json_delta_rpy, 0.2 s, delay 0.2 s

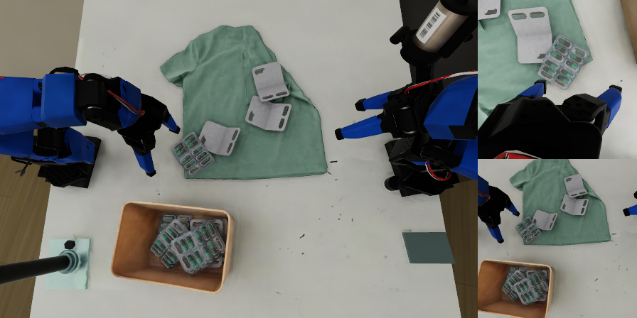R 51 -178 135, 28 62 -74, 72 -64 -26, 61. L 27 112 77, 5 -26 -96, -92 36 -14, 71. Camera -108 -38 498, 23 7 -97, 3 -100 -7

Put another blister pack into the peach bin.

{"right": {"rotation": {"roll": -0.1, "pitch": 0.1, "yaw": -0.2}}, "left": {"position": {"x": 0.4, "y": -4.3, "z": -6.0}, "rotation": {"roll": 1.6, "pitch": -1.6, "yaw": -9.0}, "grip": 0.63}}
